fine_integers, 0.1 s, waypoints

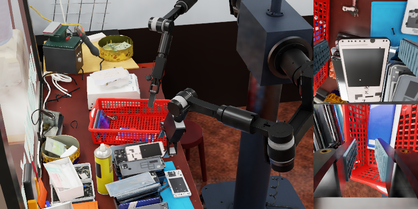R 469 -120 160, 32 47 -82, -22 -81 -54, 24. L 459 123 107, 20 -36 -91, -8 92 -38, 83. Camera 760 1720 1394, -14 -82 -55, -99 17 0
46899,-11995,16042,-25440,4106,-3398,2433,45879,12339,10697,-1805,28960,-5602,8313

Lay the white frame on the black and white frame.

46939,-11978,16130,-25420,4100,-3329,2566,46045,11681,9190,-1834,28889,-5702,8409
